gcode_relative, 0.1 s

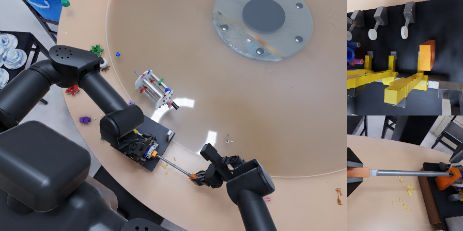R 225 -292 113, -45 47 -76, 86 1 -51, 14. L 223 -60 104, 14 -26 -96, 99 2 14, 83. Camera 162 -221 1010, 26 16 -95, 52 -85 0

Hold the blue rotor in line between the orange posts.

T1 G91 G1 X-0.3 Y2.2 Z0.0 A0.0 B0.0 C0.0 S0.0
T2 G91 G1 X0.0 Y0.0 Z0.0 A0.0 B0.0 C0.0 S41.6
